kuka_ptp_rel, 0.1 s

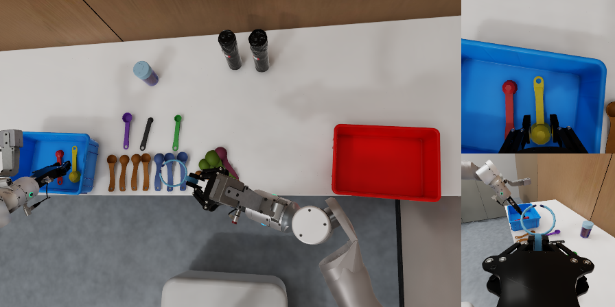R joints 44 43 -50 -87 48 11 40, 505 -30 238, 33 91 -25, 94 -34 -1, 11. L joints -37 46 33 -70 -78 54 26, 567 413 63, 50 6 -87, 13 -99 0, 26. Camera 447 -216 861, 18 17 -97, 1 -99 -17

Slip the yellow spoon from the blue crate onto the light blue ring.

R: PTP_REL {A1 0.01, A2 -0.11, A3 -0.02, A4 0.12, A5 0.02, A6 -0.12, A7 0.09}
R: GRIP(0.0)
L: PTP_REL {A1 0.02, A2 0.07, A3 0.11, A4 0.11, A5 0.08, A6 -0.09, A7 -0.03}
L: GRIP(25.8)
